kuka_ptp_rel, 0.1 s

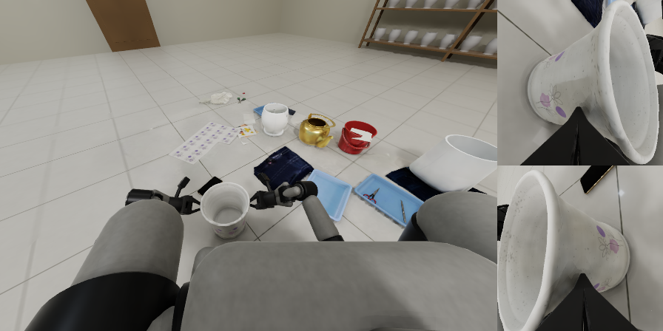R joints 16 9 -17 -117 22 73 -26, 413 62 149, 15 81 -57, 41 -58 -71, 0. L joints 22 37 23 -116 13 67 -78, 395 252 152, 24 -80 -55, -34 -60 72, 0. Torso joints 11. Base. Camera 63 61 742, 69 0 -72, 0 -100 0

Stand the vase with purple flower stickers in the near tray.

R: PTP_REL {A1 -0.04, A2 -0.11, A3 0.07, A4 0.08, A5 0.06, A6 0.21, A7 0.04}
L: PTP_REL {A1 -0.01, A2 0.08, A3 -0.13, A4 0.01, A5 0.20, A6 -0.14, A7 -0.24}
